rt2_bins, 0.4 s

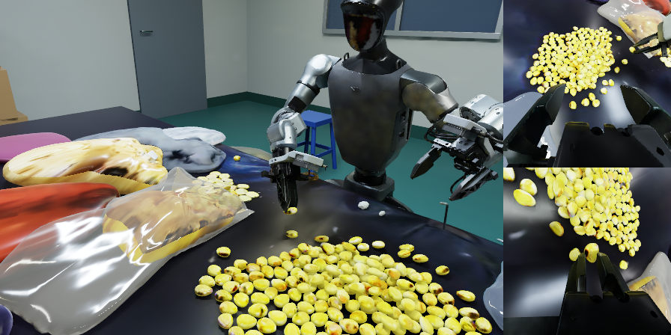R 349 60 69, 40 56 -73, 91 -12 41, 14. L 217 286 163, 75 -30 -59, -33 -94 5, 82. Camera 847 510 438, -61 -69 -38, -75 66 0

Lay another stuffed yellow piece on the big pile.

0 145 150 116 156 147 84 218 128 128 128 128 128 128 0
